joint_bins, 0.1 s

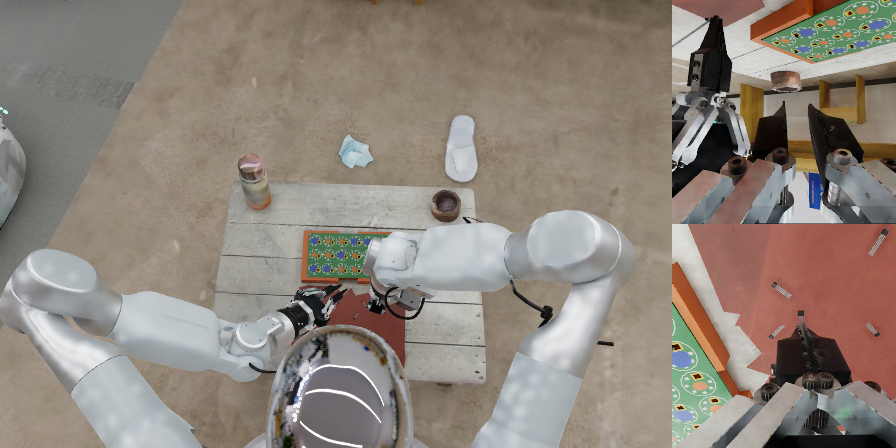R joints 55 70 -111 105 -84 38 6, 406 -63 360, 3 11 -99, -97 25 -1, 2. L joints -40 -45 114 -128 98 18 38, 420 11 434, 64 -60 -48, 68 73 1, 14. Camera -29 -4 1602, 46 3 -89, 5 -100 -1

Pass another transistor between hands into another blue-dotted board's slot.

132 131 124 128 148 124 118 0 128 128 128 128 128 128 128 35
